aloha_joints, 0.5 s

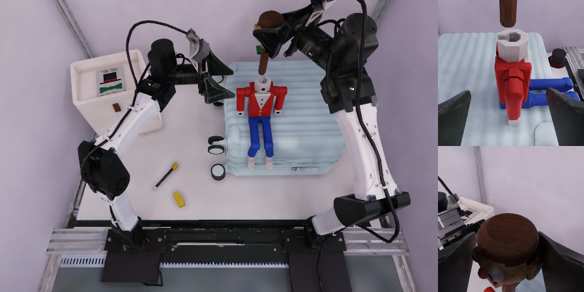R joints 14 85 112 -13 -32 7, 364 -121 585, 67 71 22, 72 -69 1, 68. L joints -24 103 100 2 64 1, 369 -27 401, 3 -100 -1, -100 -3 0, 85. Camera -198 -24 971, 52 4 -85, 1 -100 -4
[-0.422, 1.803, 1.743, 0.032, 1.117, 0.013, 1.00, 0.240, 1.477, 1.957, -0.227, -0.550, 0.123, 0.80]

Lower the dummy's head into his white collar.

[-0.427, 1.793, 1.750, 0.023, 1.115, 0.017, 1.00, 0.242, 1.483, 1.961, -0.233, -0.544, 0.122, 0.32]
